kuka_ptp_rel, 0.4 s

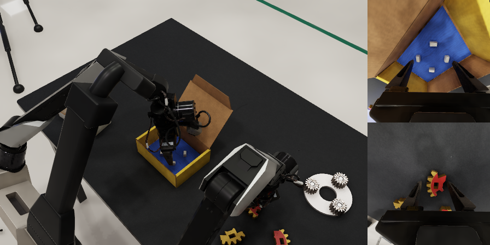R joints -2 102 -76 31 10 -61, 378 -295 20, 10 18 -98, 88 -48 0, 64. L joints -53 124 -117 53 22 1, 339 -3 42, 12 -12 -99, -71 -70 0, 94. Camera -106 -516 964, 45 47 -76, 72 -69 0

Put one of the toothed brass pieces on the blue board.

R: PTP_REL {A1 0.02, A2 -0.02, A3 -0.19, A4 0.29, A5 0.06, A6 -0.22}
L: PTP_REL {A1 -1.06, A2 0.51, A3 -7.47, A4 7.52, A5 0.62, A6 -1.13}
L: GRIP(93.0)
